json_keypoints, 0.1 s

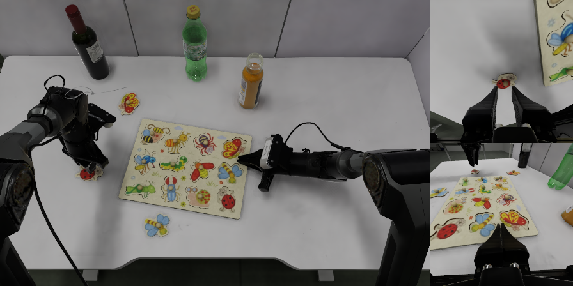R 362 -78 17, 24 85 -46, 96 -27 0, 0. L 335 304 45, -17 11 -98, -53 -85 0, 27. Camera 9 -3 847, 44 0 -90, 1 -100 1
{"right": {"points": [333.6, -180.7, 72.8, 352.4, -75.6, 17.2, 371.7, -80.9, 17.2]}, "left": {"points": [355.4, 290.5, 162.1, 322.1, 284.0, 44.6, 347.3, 324.0, 44.8]}}

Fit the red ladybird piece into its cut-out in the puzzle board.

{"right": {"points": [331.9, -182.5, 68.8, 350.2, -78.8, 10.4, 369.4, -84.2, 10.3]}, "left": {"points": [355.9, 290.3, 161.7, 321.0, 282.8, 44.7, 346.3, 323.6, 44.3]}}
